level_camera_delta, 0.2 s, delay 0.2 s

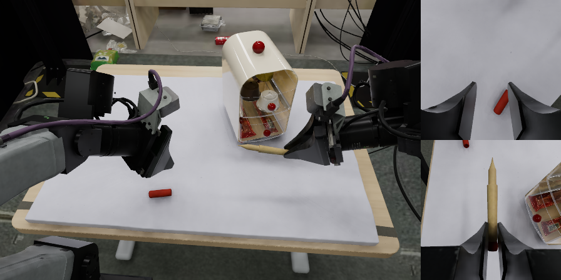R 139 437 357, -91 37 18, 11 -20 97, 11. L -107 466 373, 62 62 48, 61 1 -79, 41. Camera 557, -2 75 66, 100 3 0

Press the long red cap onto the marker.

R440541499481487484489 L491509472500543492499
